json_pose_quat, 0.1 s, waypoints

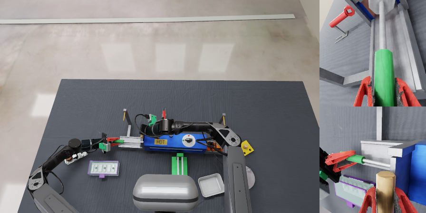R 473 109 205, 22 53 -82, -5 -83 -55, 17. L 476 274 88, 25 -87 -42, -79 7 -60, 18. Camera 62 -3 1261, 48 2 -88, -1 -100 -2
{"right": {"position": [0.473, 0.109, 0.205], "rotation": [0.286, -0.952, 0.055, -0.097], "gripper": 0.017}, "left": {"position": [0.476, 0.274, 0.088], "rotation": [0.152, 0.447, -0.714, 0.517], "gripper": 0.018}}

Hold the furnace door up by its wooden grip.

{"right": {"position": [0.474, 0.110, 0.183], "rotation": [0.285, -0.952, 0.056, -0.096], "gripper": 0.000}, "left": {"position": [0.485, 0.296, 0.104], "rotation": [0.118, 0.465, -0.714, 0.510], "gripper": 0.000}}
